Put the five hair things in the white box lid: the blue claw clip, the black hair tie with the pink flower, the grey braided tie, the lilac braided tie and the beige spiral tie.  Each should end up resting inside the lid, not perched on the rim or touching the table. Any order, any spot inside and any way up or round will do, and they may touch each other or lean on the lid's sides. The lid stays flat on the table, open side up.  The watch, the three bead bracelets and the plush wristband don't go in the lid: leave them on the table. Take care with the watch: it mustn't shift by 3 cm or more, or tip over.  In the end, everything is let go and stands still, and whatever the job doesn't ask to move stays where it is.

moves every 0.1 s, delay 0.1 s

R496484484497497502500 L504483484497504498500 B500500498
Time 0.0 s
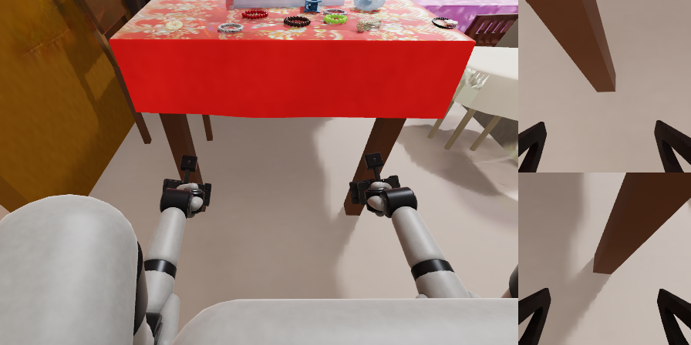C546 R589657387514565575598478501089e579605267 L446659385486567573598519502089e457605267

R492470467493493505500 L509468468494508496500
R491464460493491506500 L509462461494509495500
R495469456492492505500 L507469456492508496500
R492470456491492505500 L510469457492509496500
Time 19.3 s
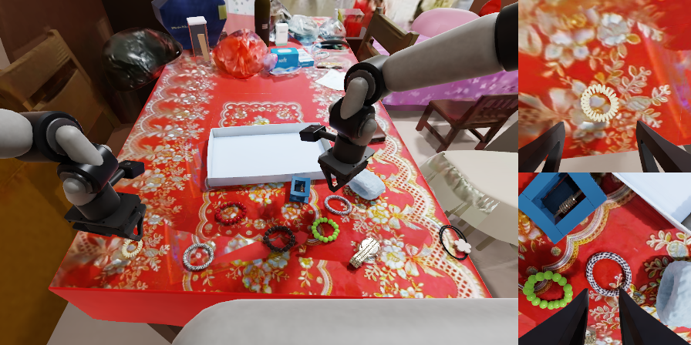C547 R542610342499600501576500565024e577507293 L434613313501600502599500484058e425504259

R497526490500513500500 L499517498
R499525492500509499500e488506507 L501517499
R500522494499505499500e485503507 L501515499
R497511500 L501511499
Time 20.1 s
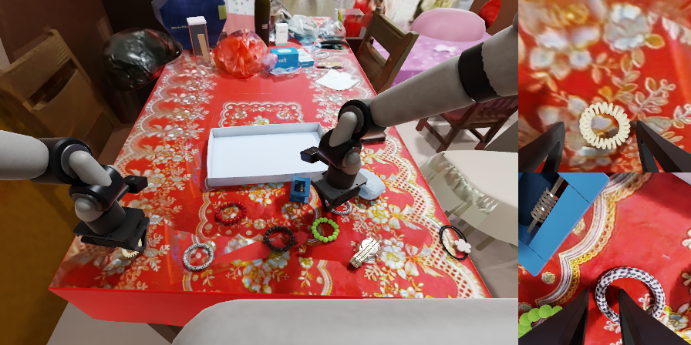C547 R541623338499600500586500552024e573512297 L433622312501600502599499485058e425508263

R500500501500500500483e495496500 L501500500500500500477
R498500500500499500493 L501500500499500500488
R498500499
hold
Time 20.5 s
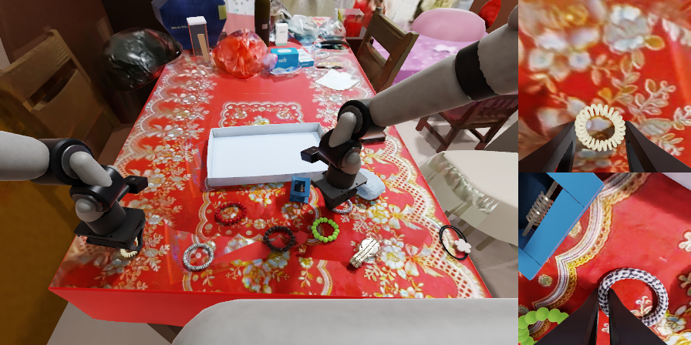C547 R541623338500600501586500551008e572512297 L433623312501600502599499485039e425508263

hold
R499488499 L500488499500500500506
R499476499 L500476499
R501460500 L502460501
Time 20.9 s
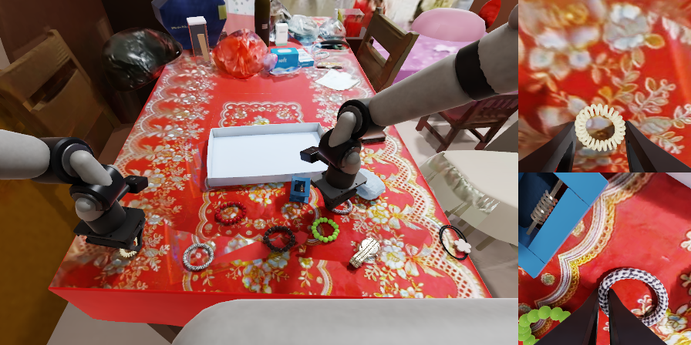C547 R540621337499600500585501553008e572510295 L433620312500600501599500484039e425507261

R503451504 L502453502
R503467504 L503468503
R502487503 L503486503
R502498499 L503497498
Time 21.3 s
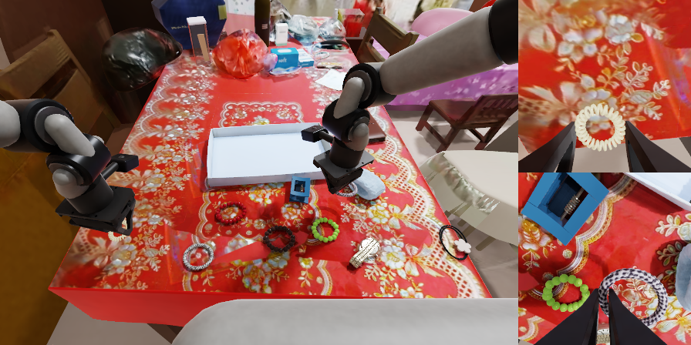C547 R540609339499600502585500553008e572503292 L433608313500600503599501484039e426502256

R503498499 L503498497
R503498499 L502498498
R503498499 L501498498
R503498499 L501498499
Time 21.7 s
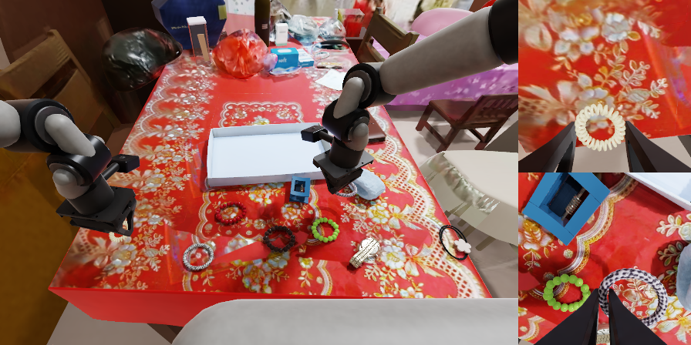C547 R540609339499600501585500552008e572503292 L433608313501600502599500484039e426502256

R502498499
R501498499
L499498501
L499498501
L499498501
L500498501
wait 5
R497498513501497500500 L509499512500502501500
R494498525502493500500 L519499523500504501500
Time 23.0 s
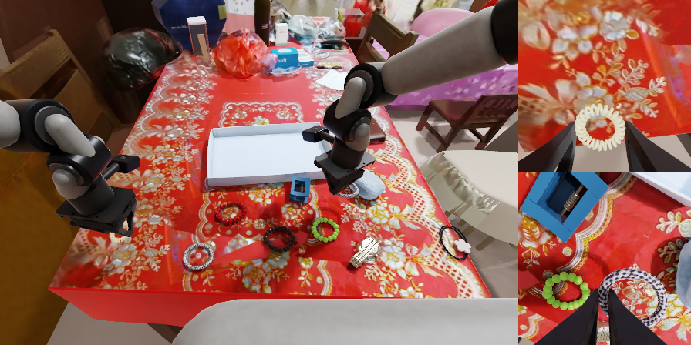C547 R541609338499600500585500552008e572503292 L434608313501600501599499484039e426502256

R492499523502493500500 L517499520501504501500
R488501519501492500500 L516501517500503500500
R489501525501491500500 L517502521500503501500
R487499533502490501500 L524500529500505501500
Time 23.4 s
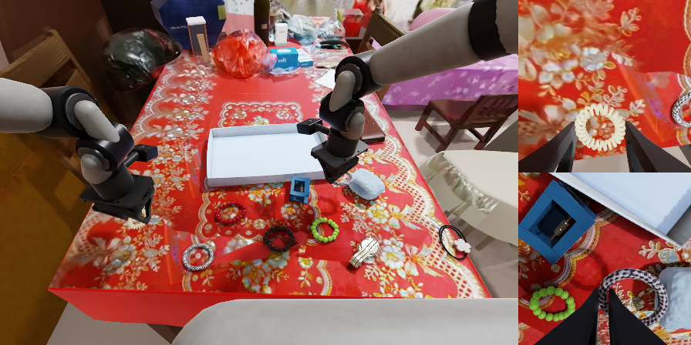C547 R539608350500600503579498561008e568506295 L441607323501600503598500480039e429503265

R489500521501493501500 L518500518500504500500e516497522
R490502517501493500500 L515502516500503501500e518497520
R489502520500492500500 L521500524501504500500
R487500527501491501500 L527497533502505500500
